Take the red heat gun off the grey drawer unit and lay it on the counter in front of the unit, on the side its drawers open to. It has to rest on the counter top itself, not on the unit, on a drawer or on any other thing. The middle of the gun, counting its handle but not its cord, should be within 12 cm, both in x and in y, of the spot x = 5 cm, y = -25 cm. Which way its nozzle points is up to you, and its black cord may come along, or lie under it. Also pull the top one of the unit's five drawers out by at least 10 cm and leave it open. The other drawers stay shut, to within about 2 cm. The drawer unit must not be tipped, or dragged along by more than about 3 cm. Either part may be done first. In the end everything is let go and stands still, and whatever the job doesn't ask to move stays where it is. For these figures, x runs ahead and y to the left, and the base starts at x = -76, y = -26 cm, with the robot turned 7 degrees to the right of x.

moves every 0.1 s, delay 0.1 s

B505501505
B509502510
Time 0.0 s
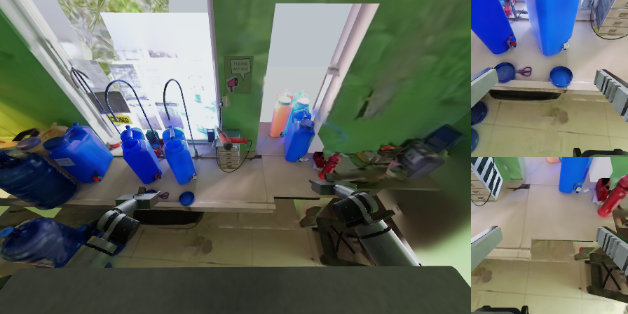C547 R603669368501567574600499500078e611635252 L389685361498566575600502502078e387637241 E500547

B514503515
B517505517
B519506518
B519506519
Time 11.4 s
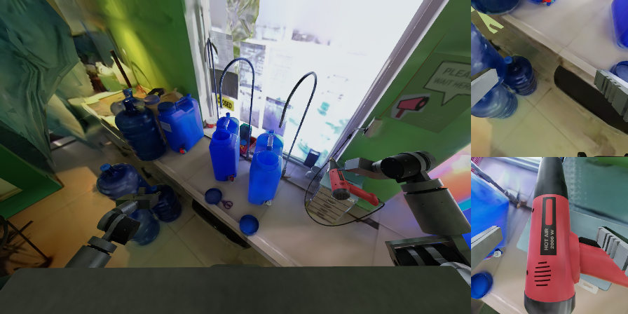C547 R633654370498585552596517477078e636619274 L389686361498566575600502501078e387638241 E500547

R500503500e501504501 L500503500e500506500
R501505500e501504500 L500504500e500504500
R500503500e500503501 L500503500e500503500
R500502500e500503501 L500503500e500504500
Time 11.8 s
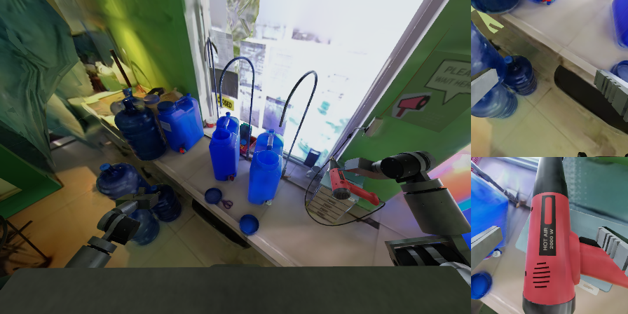C547 R633654370498585552596517477078e636619274 L389686361498566575600502501078e387637241 E500547

R500502500e501504501 L500503500e500505500
R500503500e501505501 L500503500e499506500
R500504500e500504501 L500503500e499505500
R500503500e501503501 L500502500e500504500
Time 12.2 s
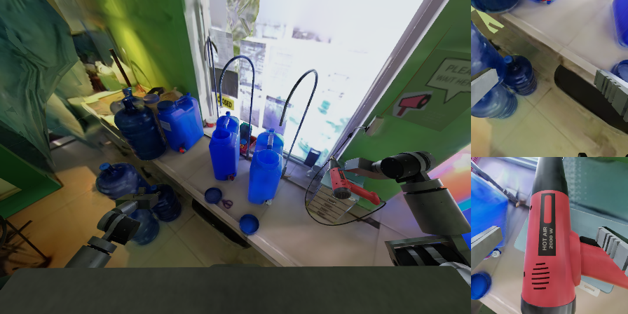C547 R633654370498585552596517477078e636619274 L389686361498566575600502501078e387637241 E500547

R500503500e501503501 L501503500e500505500
R500502500e501504501 L501503500e500506500
R500503500e500504501 L500504500e500504500
R500503500e500503501 L500503500e500503500
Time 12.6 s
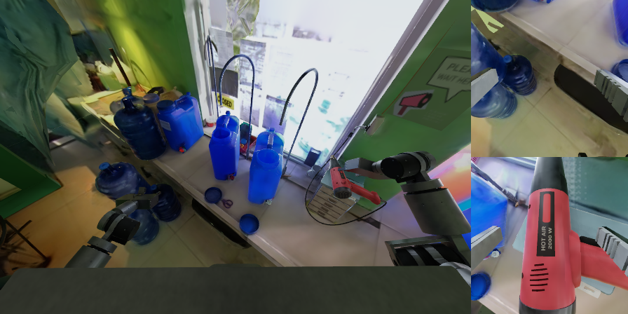C547 R633654370498585552596517477078e636619274 L389686361498566575600502501078e387637241 E500547

R500502500e501502501 Le500503500
Re501502501 Le500503500
Re501502501 Le500503500
Re501502501 Le500503500
Re501502501 Le500503500
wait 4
R500511506
R499521512
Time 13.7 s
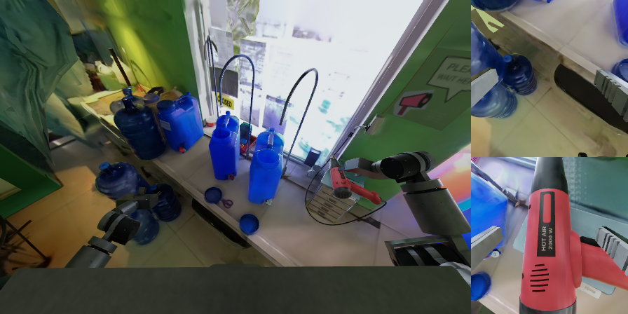C547 R633656371498585552596517477078e635619274 L389686361498566575600502501078e387637241 E500547

R498526514
R498527516e502495506
R499523513e505493506
R500519511
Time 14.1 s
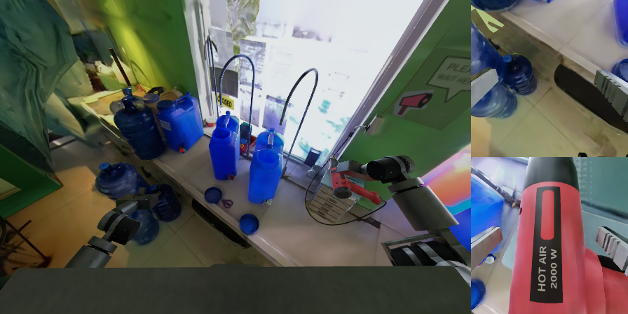C547 R632667377498585552596517477078e634618276 L389686361498566575600502501078e387637241 E500547

R499515509
R498512507
R499507503e504495503
Re506496502
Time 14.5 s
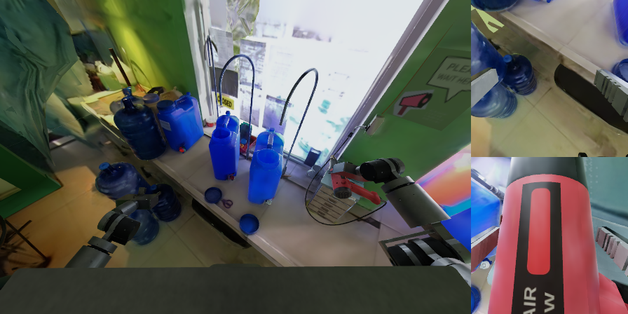C547 R631672380498585552596517477078e634617277 L389686361498566575600502501078e387637241 E500547

hold
hold
hold
R500500500499500501460
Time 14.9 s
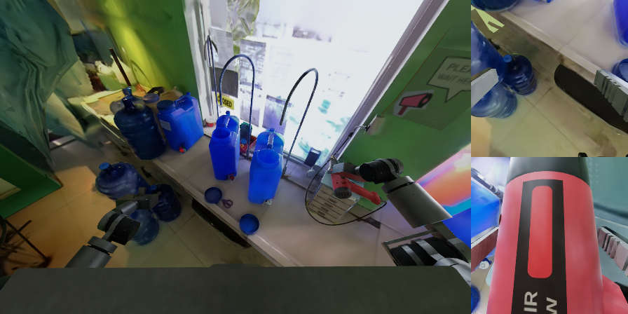C547 R632672380498585552596516477078e635617277 L389686361498566575600502501078e387637241 E500547

R500500500499500501460
R500500501500500500460
R500501500500500500460
R500500500500500500460
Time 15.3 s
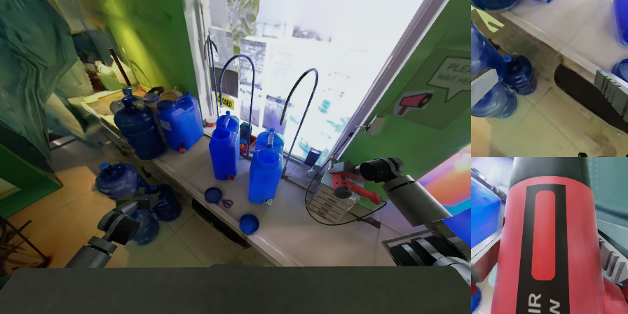C547 R632672380497586552596517477059e635616278 L389686361498566575600502501078e387637241 E500547

hold
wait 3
R498487497
R495473494
R482474482500497498490
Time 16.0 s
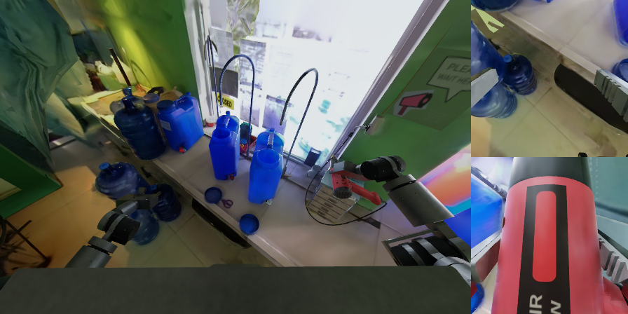C547 R630667378497586551596517477059e635617276 L389686361498566575600502501078e387637241 E500547

R469480470500496497490
R462492462500495497490
R456500458500494497490e497515476
R456504457499494497490
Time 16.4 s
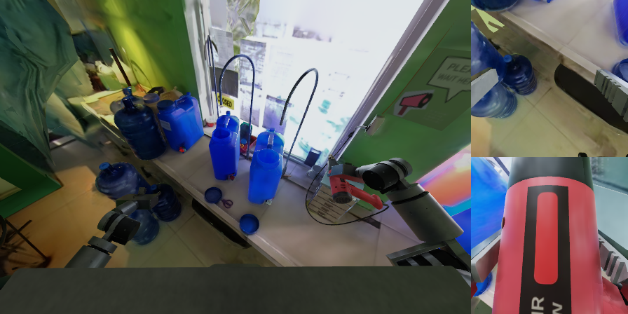C547 R614661363497586552598513484059e635621269 L389686361498566575600502501078e387637241 E500547

R456502458499494496490
R456507459500494496490
R457513459500493496490
R460524462499493496490
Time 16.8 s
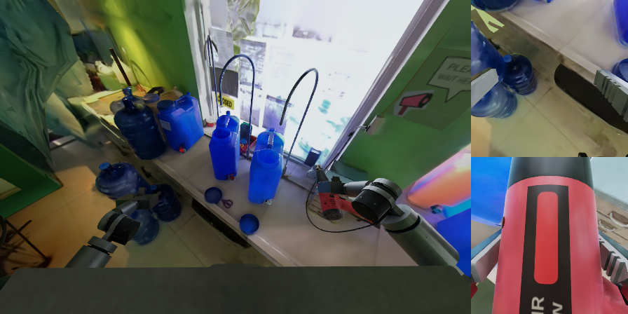C547 R596663345497586551600507493059e630627259 L389686361498566575600502501078e387637241 E500547

R463534465499493496490
R471544471500495497490
R478552477500497498490e486510467
R486557484499497498490e489507473
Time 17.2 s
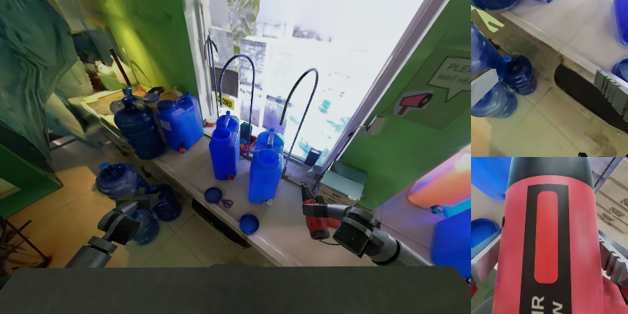C547 R583682333498586550600502501059e625631248 L389686361498566575600502501078e387637241 E500547

R492560490499497499490
R493560493500497499490
R495560493500497498490
R496560494500497498490
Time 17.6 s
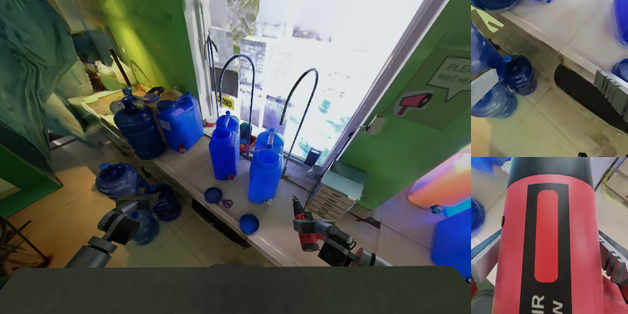C547 R580708329498587550600500505059e620633242 L389686361498566575600502501078e387637241 E500547

R496559496500497499490
R498551498
R498542500
R499523500
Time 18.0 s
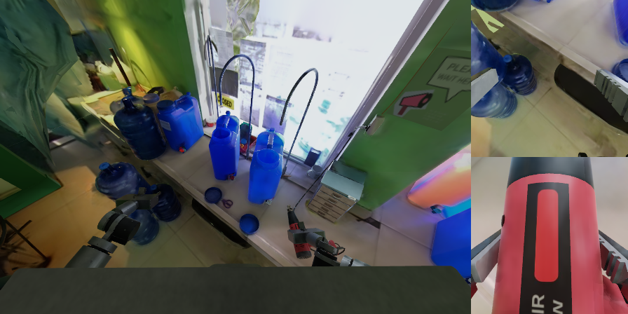C547 R580731328498587549600499507059e615635243 L389686361498566575600502501078e387637241 E500547

R499505499
hold
hold
R499512500
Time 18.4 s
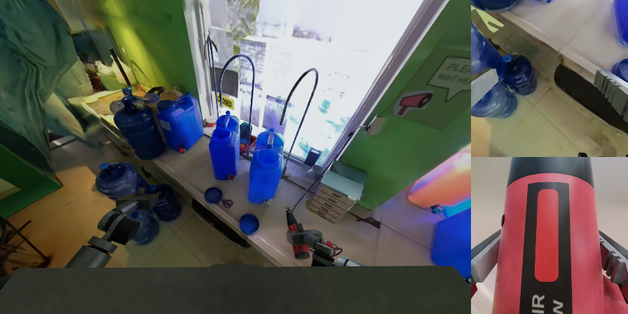C547 R579732328497587550600499508059e611635245 L389686361498566575600502501078e387637241 E500547

R499524501
R498523501501501500490
R498518501
R497514500
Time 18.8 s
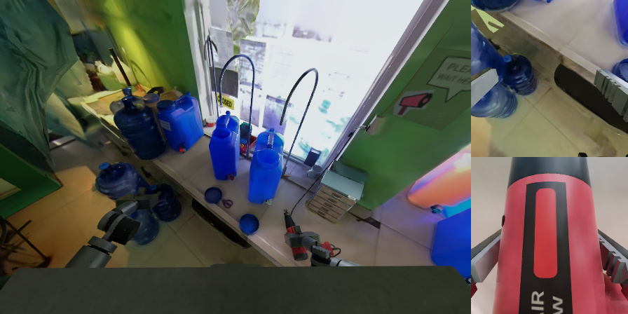C547 R579741328498586550600497508059e606635248 L389686361498566575600502501078e387637241 E500547

R499512500
R499506500
hold
hold
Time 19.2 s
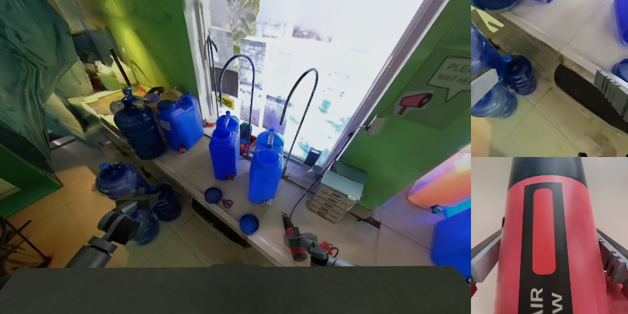C547 R578744328498586551600498508059e603635250 L389686361498566575600502501078e387637241 E500547

hold
hold
R500500501500500500520
R500500500500500500520
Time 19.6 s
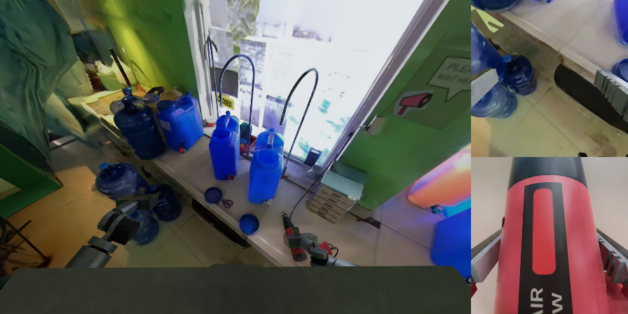C547 R578744328498586550600498507064e603635250 L389686361498566575600502501078e387637241 E500547

R500501499500500500514
hold
hold
hold
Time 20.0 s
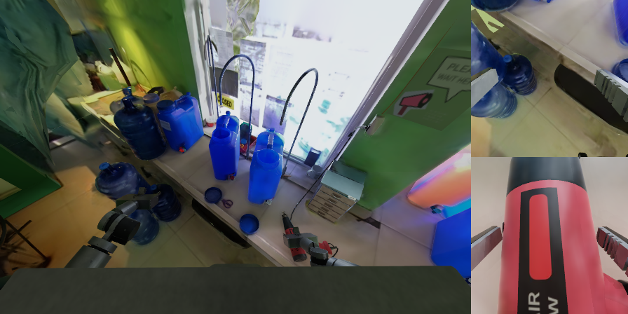C547 R578744328497586551600499507078e605635248 L389686361498566575600502501078e387637241 E500547

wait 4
R500486497501501500500
R500471493502502500500
R503458488502504500500
R505449486503505499500
R514448492504506498500
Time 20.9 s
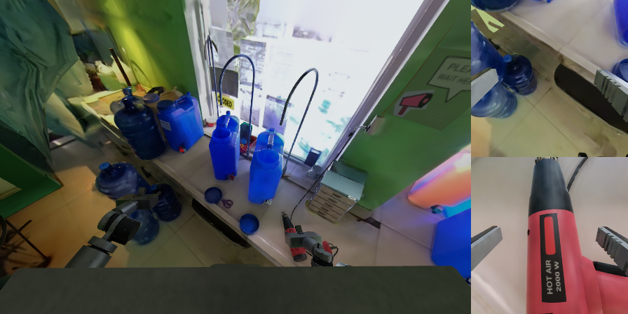C547 R578725325500584555600498503078e612635238 L389686361498566575600502501078e387637241 E500547

R521447498505506498500
R530455507510513497500
R536459517516520495500
R543463522517519494500
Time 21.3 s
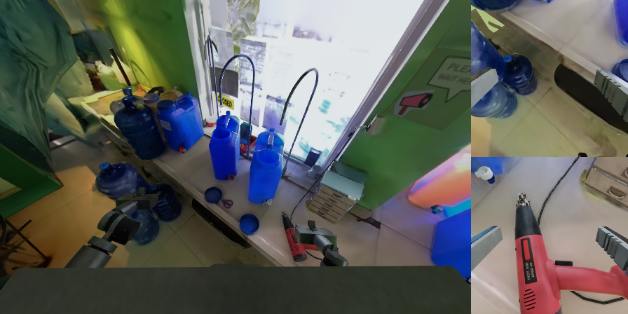C547 R591705329516574566598494482078e616634230 L389686361498566575600502501078e387637241 E500547

R545466525516517495500
R545466526516517495500e492503504
R545466526515517495500e491503510
R536471521513514495500
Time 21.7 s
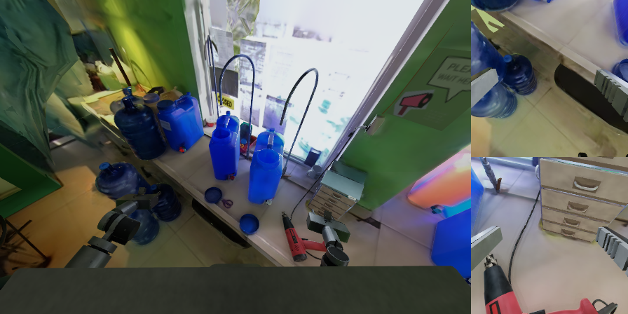C547 R608692338537557574591495458078e613635230 L389686361498566575600502501078e387637241 E500547

R530476518511512496500
R523483513508509498500
R517487510506507498500
R509493506503504499500
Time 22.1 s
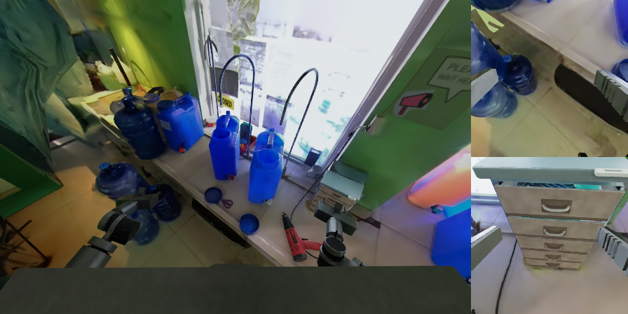C547 R621682345553543573581499442078e612636235 L389686361498566575600502501078e387637241 E500547

R501498502
hold
hold
R506507507500501500480
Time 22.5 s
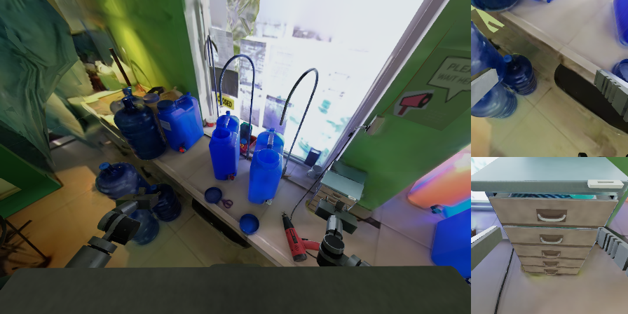C547 R621681346553542573581499441078e611636238 L389686361498566575600502501078e387637241 E500547

R512514514500503500480
R513512517
R513509517500502499500
R511507513
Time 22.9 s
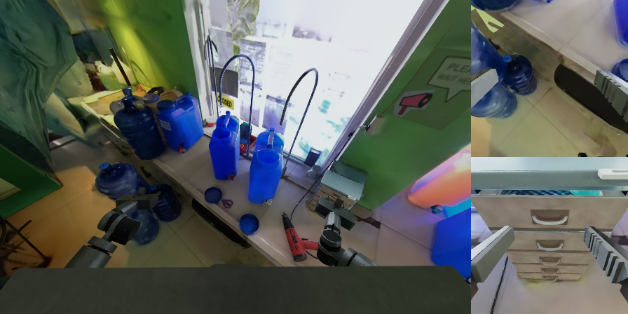C547 R626686352556542571579499439058e611636243 L389686361498566575600502501078e387637241 E500547

R508504511
R507503509
R506502508
R503501504
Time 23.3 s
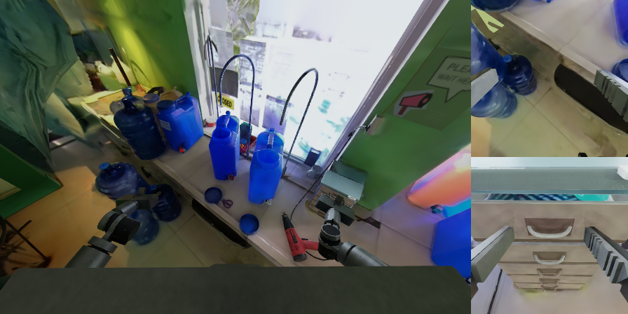C547 R629688357557542571578499438058e611635248 L389686361498566575600502501078e387637241 E500547

hold
hold
hold
R500501500500500500460
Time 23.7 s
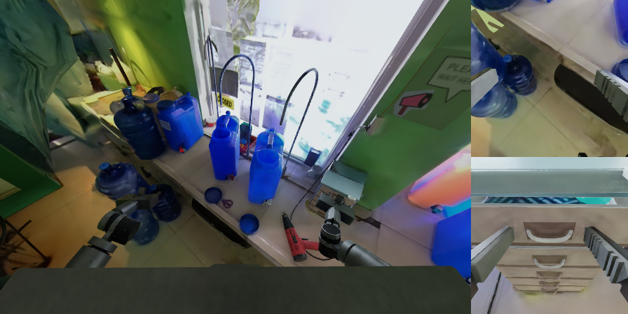C547 R630688357557542571578499438058e611635248 L389686361498566575600502501078e387637241 E500547

R500501500500500500460
R500500500500500500462
R500500500500500500463
R500500500500500500463
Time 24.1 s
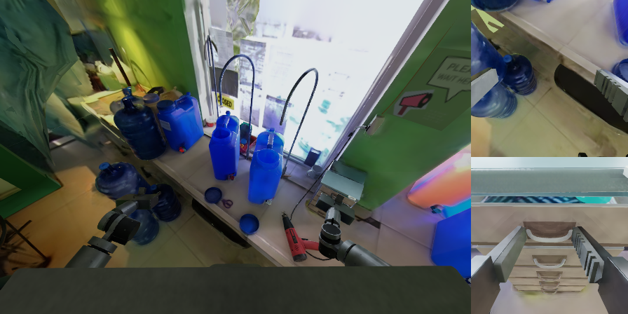C547 R630688357557542571578499438038e611635248 L389686361498566575600502501078e387637241 E500547

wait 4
R497501495
R493501491
R489500487
R486500484
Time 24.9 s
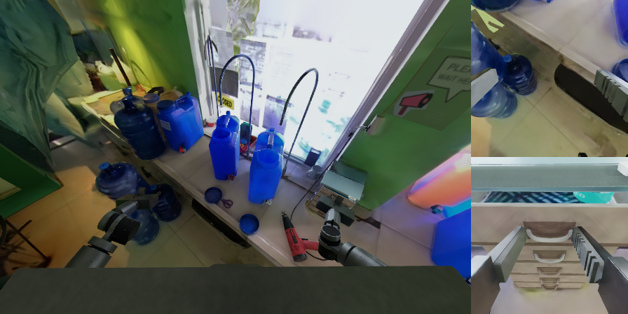C547 R628688354557542571578499438038e611635246 L389686361498566575600502501078e387637241 E500547

R483500479
R480500474
R478501472
R478501472
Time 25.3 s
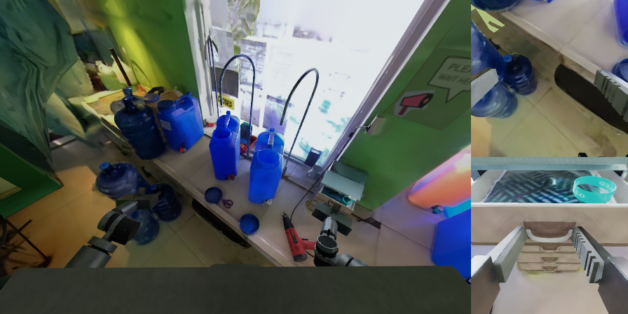C547 R619688343557542571578499438038e608636238 L389686361498566575600502501078e387637241 E500547

R481501476
R483500479
R486500483
R489501486
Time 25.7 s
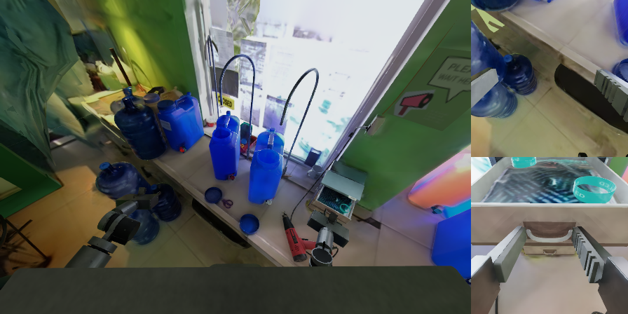C547 R612688334557542571578499438038e604636232 L389686361498566575600502501078e387637241 E500547

R495500493
R499500499
hold
hold
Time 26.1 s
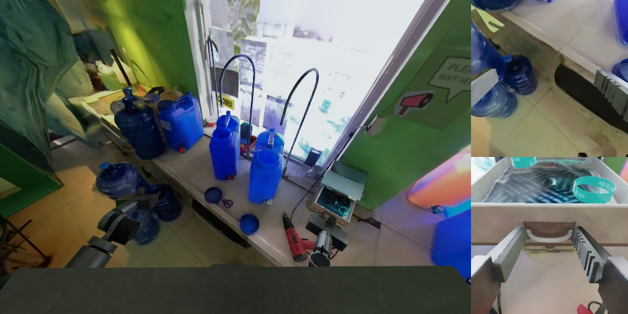C547 R611688332557542571578499438038e603636230 L389686361498566575600502501078e387637241 E500547

R499500499500500500540
R499500499500500500540
R498500498500500500531
R496499496501500500505
R495499494
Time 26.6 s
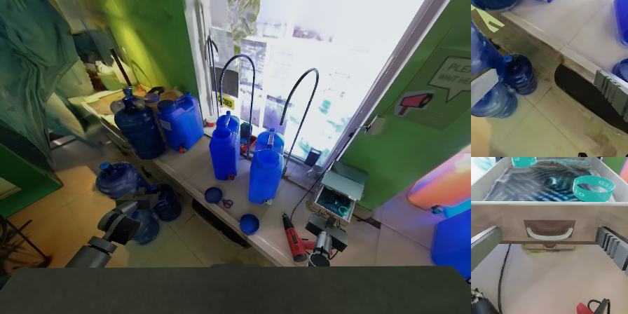C547 R610688331557542571578499438077e603636229 L389686361498566575600502501078e387637241 E500547

R494499492
R493496491
R491495490
R490489488e502499492
